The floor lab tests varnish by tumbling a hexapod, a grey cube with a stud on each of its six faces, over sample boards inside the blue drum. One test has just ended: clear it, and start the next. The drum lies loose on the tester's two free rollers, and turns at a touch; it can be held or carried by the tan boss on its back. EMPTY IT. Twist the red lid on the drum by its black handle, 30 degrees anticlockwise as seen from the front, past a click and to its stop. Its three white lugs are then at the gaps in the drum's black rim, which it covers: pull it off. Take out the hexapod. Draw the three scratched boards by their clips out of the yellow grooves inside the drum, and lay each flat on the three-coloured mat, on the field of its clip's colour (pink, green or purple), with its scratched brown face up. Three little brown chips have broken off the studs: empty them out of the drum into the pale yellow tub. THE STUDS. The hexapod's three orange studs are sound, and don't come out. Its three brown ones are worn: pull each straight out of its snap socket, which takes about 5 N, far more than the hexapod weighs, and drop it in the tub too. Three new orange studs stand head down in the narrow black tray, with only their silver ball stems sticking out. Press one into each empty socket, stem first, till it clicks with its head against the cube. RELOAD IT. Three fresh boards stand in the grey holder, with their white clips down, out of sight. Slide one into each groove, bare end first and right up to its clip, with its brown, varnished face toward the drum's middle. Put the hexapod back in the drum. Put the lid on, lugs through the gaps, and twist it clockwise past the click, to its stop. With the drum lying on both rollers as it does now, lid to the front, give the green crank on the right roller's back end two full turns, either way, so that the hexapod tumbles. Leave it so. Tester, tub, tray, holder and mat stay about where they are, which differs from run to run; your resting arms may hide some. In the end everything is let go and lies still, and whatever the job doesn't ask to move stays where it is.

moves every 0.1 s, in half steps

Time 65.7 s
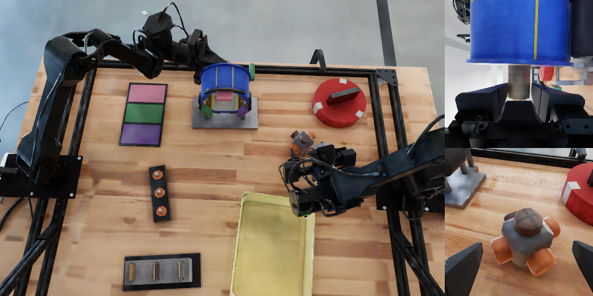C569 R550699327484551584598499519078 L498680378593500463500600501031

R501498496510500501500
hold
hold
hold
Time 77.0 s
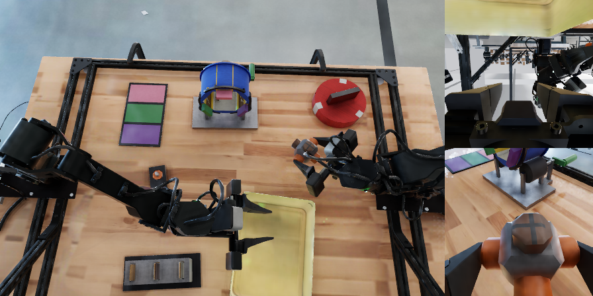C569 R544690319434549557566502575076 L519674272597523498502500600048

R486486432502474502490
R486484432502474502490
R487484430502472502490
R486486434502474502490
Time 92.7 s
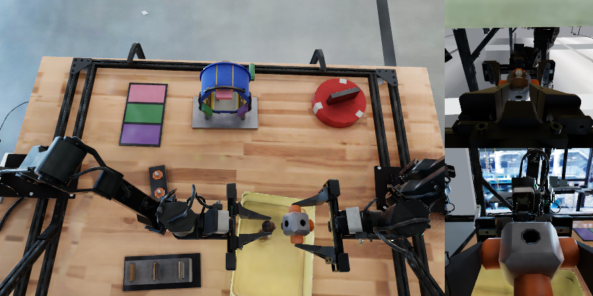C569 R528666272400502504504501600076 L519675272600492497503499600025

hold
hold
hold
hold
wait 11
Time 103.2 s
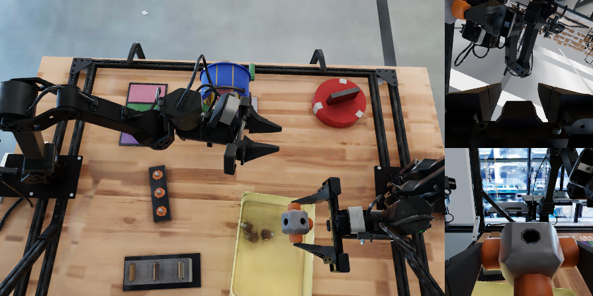C569 R526661272400495505505500600076 L523646314597493478523539589050

L493476634453512520500
L478476640451510522500
L466474643449510522500
L450472641447510521500
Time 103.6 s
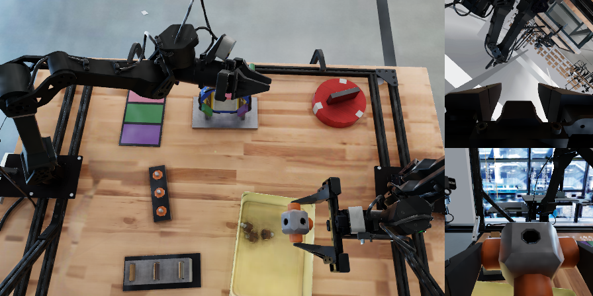C569 R526661272400495505505500600076 L518641343596498474520571568050

L436470637447510523500
L423470629447510523500
L412466620447508523500
L406466609449508522500
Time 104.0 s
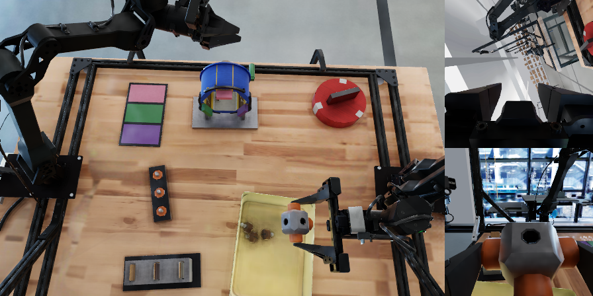C569 R526661272400495505505500600076 L502635369595501469510593534050

L403466595451506520500
L403468580455506519500
L409472565462506515500
L419474550466504512500
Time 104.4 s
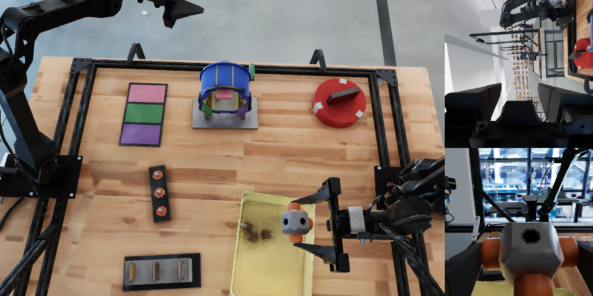C569 R526661272400495505505500600076 L483628385594502465500600505050

L433478538472504511500
L450482526479504509500
L470488512489502505500
L488496502
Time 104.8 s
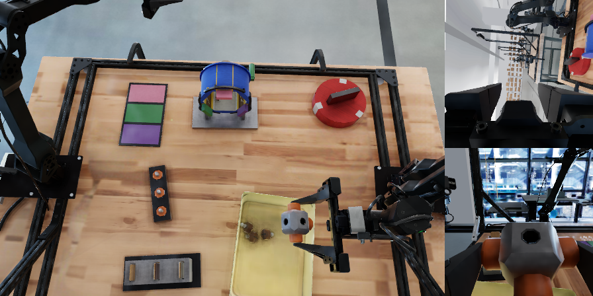C569 R526661272400495505505500600076 L474626390593502464495600492050

hold
hold
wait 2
L504506501
L513530506
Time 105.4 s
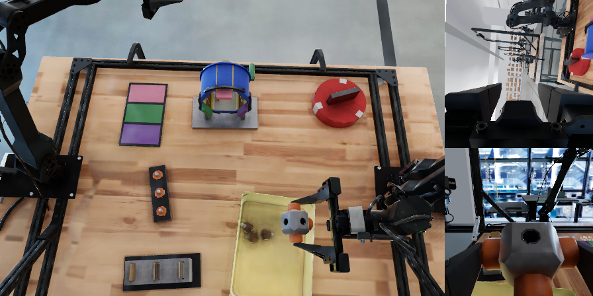C569 R526661272400495505505500600076 L474626389593502463495600492050

L525558511502500498500
L535588512504500499500
L539608509504500499500
L542624503504500499500
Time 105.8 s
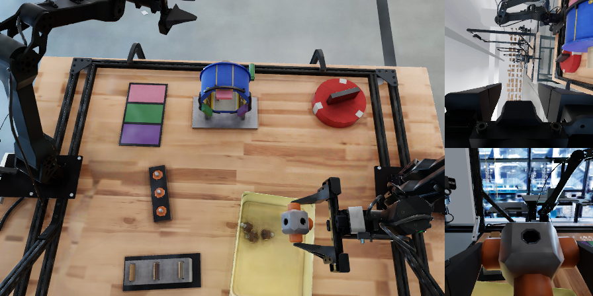C569 R526661272400495505505500600076 L481645391593502463496600495050

L539630493504500497500
L534630484506500497500
L527622475504500497500
L520610472504500497500
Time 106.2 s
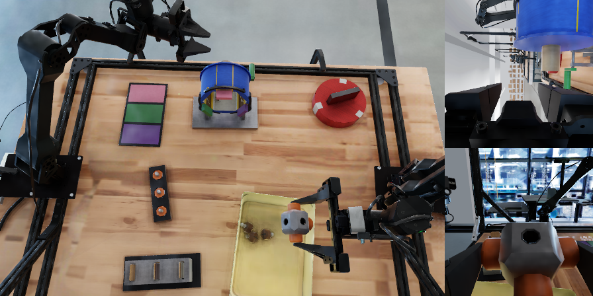C569 R526661272400495505505500600076 L487670387593501463498600498050

L514592470504500497500
L507568475
L504542484
L501516494
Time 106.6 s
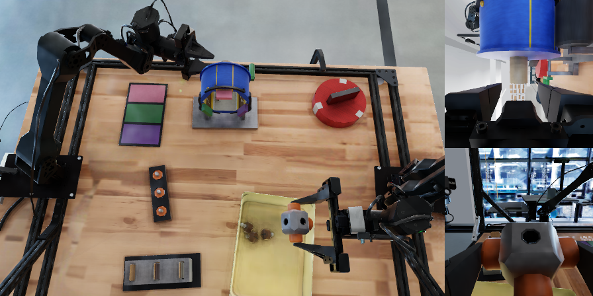C569 R526661272400495505505500600076 L489682382593501462499600500050

hold
hold
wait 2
R475512509499506496490
R447522519497512490490
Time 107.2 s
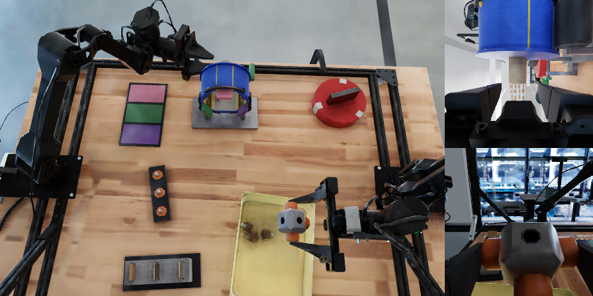C569 R523662273400497508508500600076 L489682382593501462499600500050

R432528524496514487490
R456522515495510491490
R456522513497510492490
R445526517495512489490
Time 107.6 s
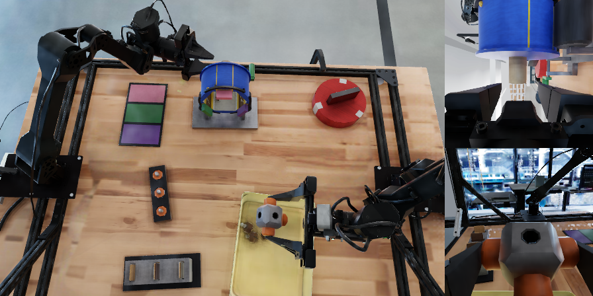C569 R513667276401505516516501599076 L489682382593501462499600500050

R432528524496516487490
R454520514497510492490
R456520515497510492490
R445526517495512489490
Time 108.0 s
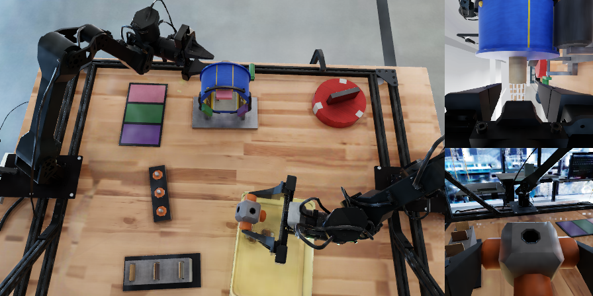C569 R503672280404512524525502597076 L489682382593501462499600500050

R432530524496516487490
R456522515497510492490
R456518515495510493490
R445526517495512489490
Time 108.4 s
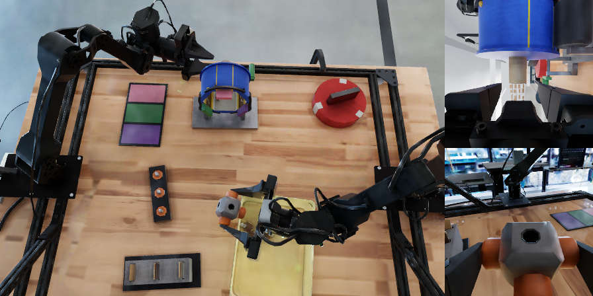C569 R492677284407519532533503594076 L489682382593501463499600500050

R432528524494516487490
R456522517497510492490
R456520515497510492490
R445526517495512489490
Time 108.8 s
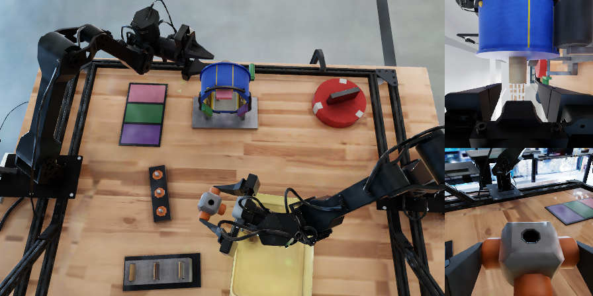C569 R482682287412526539541503591076 L489682382593501463499600500050

R435526522496516487490
R458522517497512492490
R456520515497510492490
R445526519495512489490
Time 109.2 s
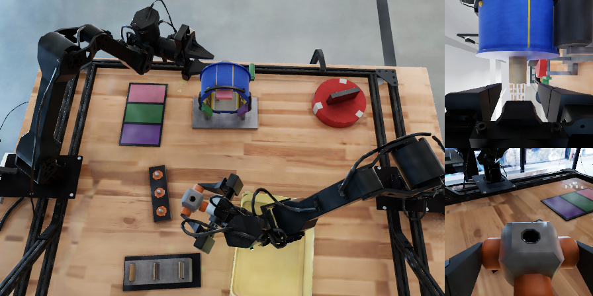C569 R472687291418533546549501587076 L489682382593501463499600500050

R439528522493514489490
R458522517495510491490
R464518514497510494490
R466514510499508494490
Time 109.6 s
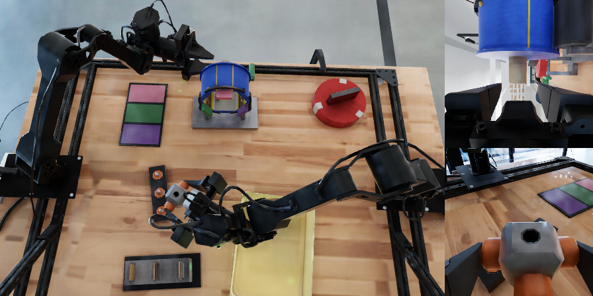C569 R463692294424539551556501583076 L489682382593501463499600500050

R468514510499508494490
R475512509499506494490
R479510509499506496490
R483508506
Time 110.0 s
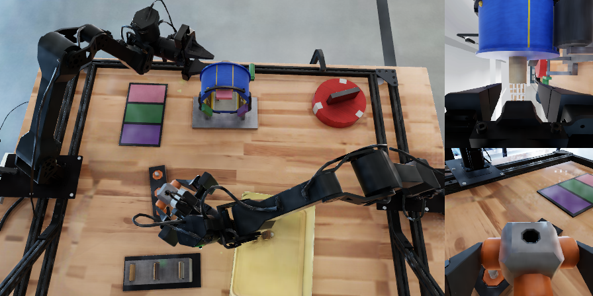C569 R458694296427542554559499580076 L489682382593501463499600500050

R487508504498504498490
R489506505
R492506503
R492506503498502498490
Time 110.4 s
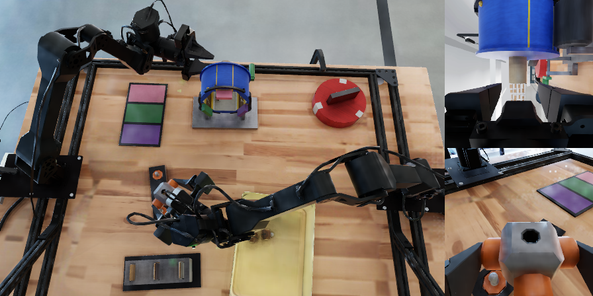C569 R456695297429544555561499579076 L489682382593501463499600500050

R491506505
R491504505500502498490
R496502501
hold
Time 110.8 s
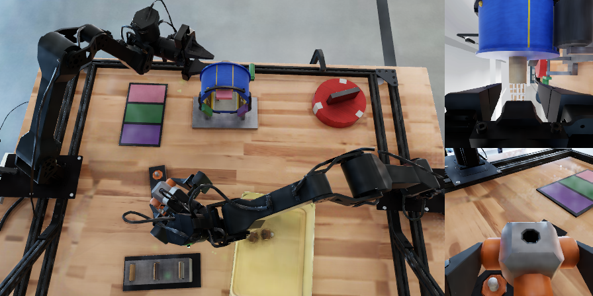C569 R455696297430545556562499579076 L489682382593501463499600500050

hold
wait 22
R493502505
R487502510
R485502510
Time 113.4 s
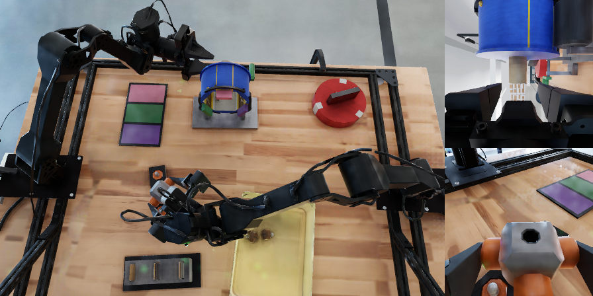C569 R453696299430544556562499578076 L489682382593501463499600500050

R485502510
R485502510
R485504510
R487506508
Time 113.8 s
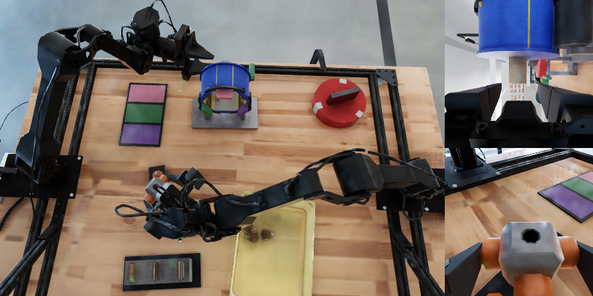C569 R450697301430545556562499578076 L489682382593501463499600500050

R489506507
R494512503
R498518500
R498520498
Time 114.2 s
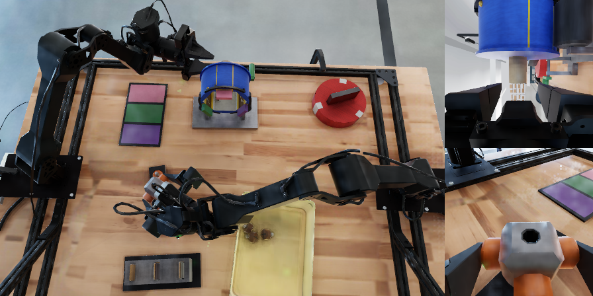C569 R449700302430545556562499578076 L489682382593501463499600500050

R498520498
R498520500
R500516500
R500516500
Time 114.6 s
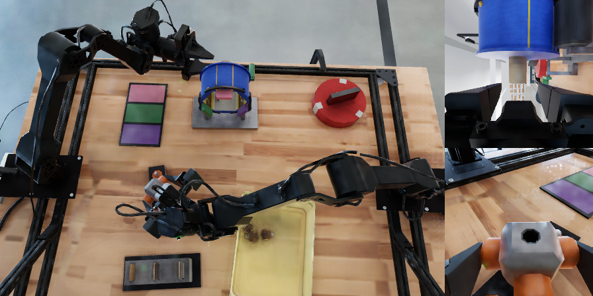C569 R449702301430544556562500579076 L489682382593501463499600500050

R502512500
R502512500
R500512500
R500512500
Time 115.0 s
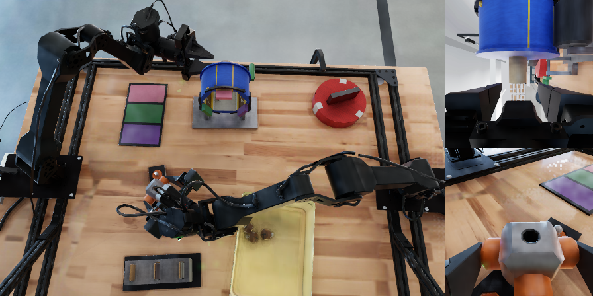C569 R449703301430544556562500578076 L489682382593501463499600500050

R500512500
R500512500
R502510500
R502508500
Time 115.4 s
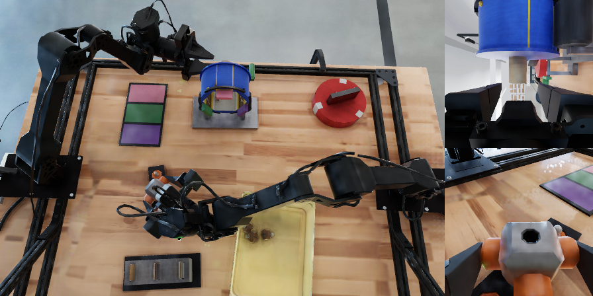C569 R449703301429543556562500578076 L489682382593501463499600500050

R502510500
R502510500
R502510500
R502510500
R502510500
R502508500
R502508500
R502508500
R502508500
R502508500
R502508500
R502508500
R502508500
R502508500
R502512500
R502514500
R502516500
R502516500
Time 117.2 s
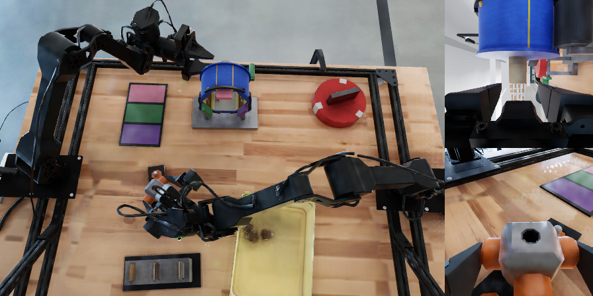C569 R449703301429543556562500578076 L489682382593501463499600500050

R502514500
R502516500
R504514501
R504514501
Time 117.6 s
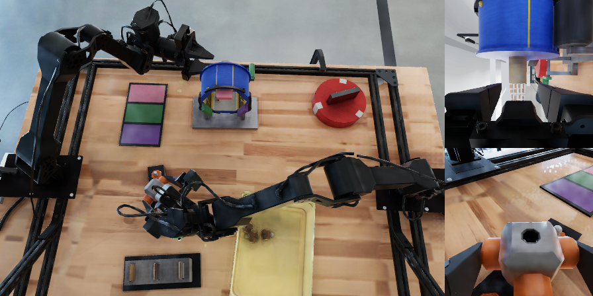C569 R448703302429542556562501578076 L489682382593501463499600500050

R504516501
R504514501
R504516501
R504514501
R504516501
R504514501
R504504501
R504492501
R508472501501500494490
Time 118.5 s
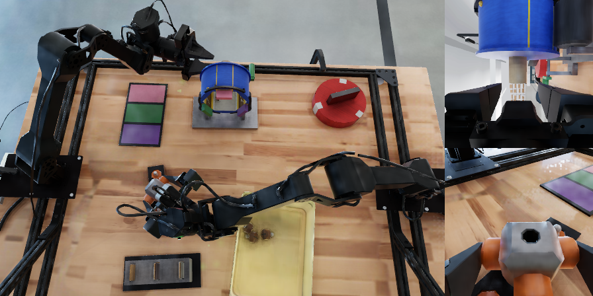C569 R449703301430544556562499579076 L489682382593501463499600500050

R510450499501500494490
R531458506498494486490
R549472510495488477490
R565494514496484469490
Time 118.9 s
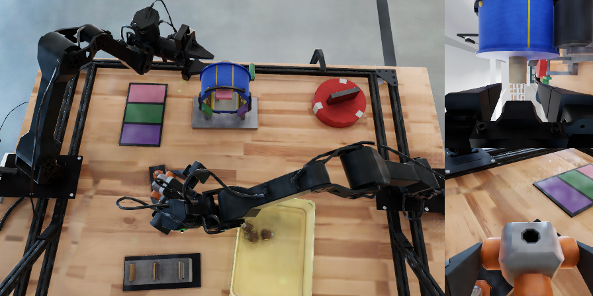C569 R456697303434554551558493582076 L489682382593501463499600500050

R571504515494482465490
R575502516496482465490
R573500515494482465490
R573500515494482465490
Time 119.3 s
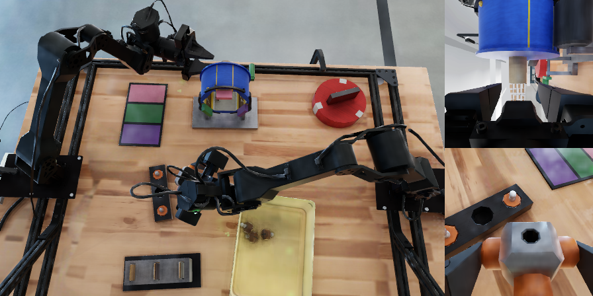C569 R471697306444572541545484588076 L489682382593501463499600500050

R573500515494482465490
R575500516496482465490
R575502516496482465490
R543500510497490479490
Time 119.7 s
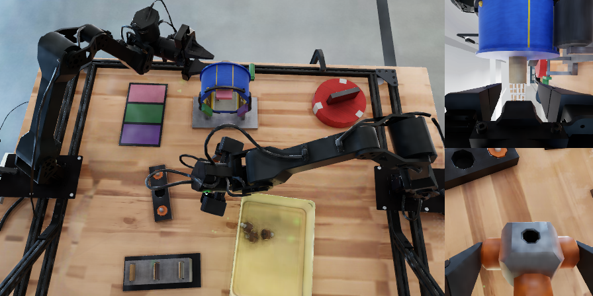C569 R486697309458585533530479593076 L489682382593501463499600500050

R543502510497490479490
R559502512495486473490
R545502510497490479490
R547504508497488477490
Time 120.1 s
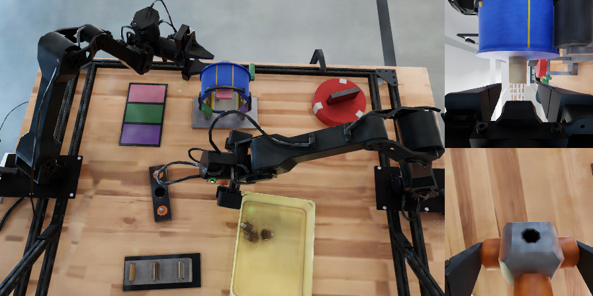C569 R495697311470591527520478595076 L489682382593501463499600500050

R557502509495486473490
R543500510498490482490
R549506510497490477490
R557506511495486473490
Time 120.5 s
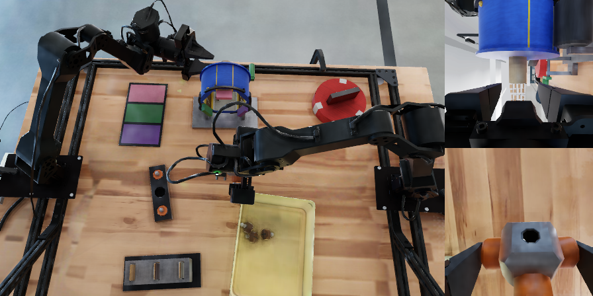C569 R505698313483596523509479597076 L489682382593501463499600500050

R543502511496490481490
R549504508497488477490
R557506513497486473490
R543504510497490479490
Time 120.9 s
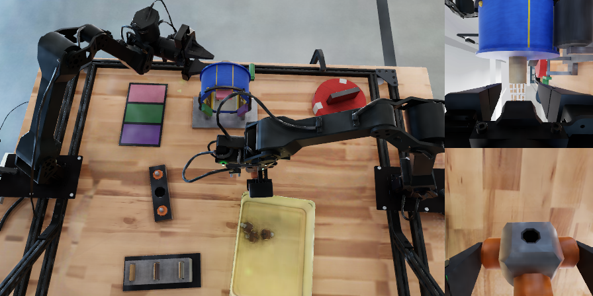C569 R516699316499598519497481598076 L489682382593501463499600500050

R549508510497490477490
R557508511495488473490
R545508512497490479490
R547506510497488479490
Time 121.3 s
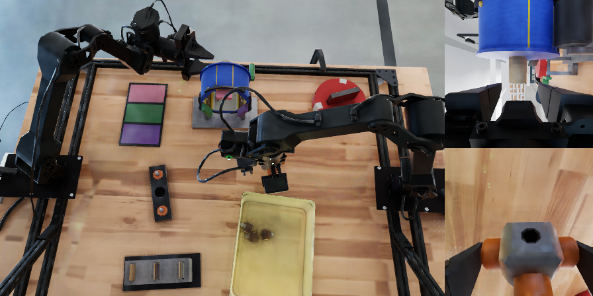C569 R525700318512598516488485598076 L489682382593501463499600500050

R559510514497486473490
R545506510497490479490
R543504510497490479490
R543506510497490479490
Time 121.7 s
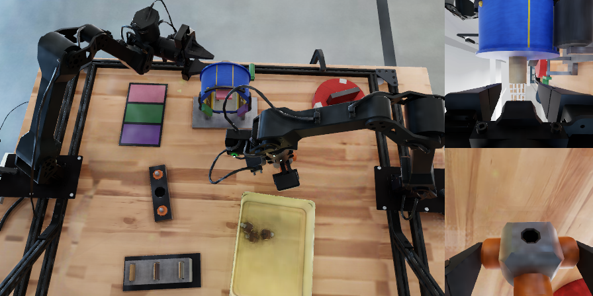C569 R534701320525596515479491597076 L489682382593501463499600500050

R545510510497490479490
R528504506500494488490
R522504505499494490490
R524502505499494490490
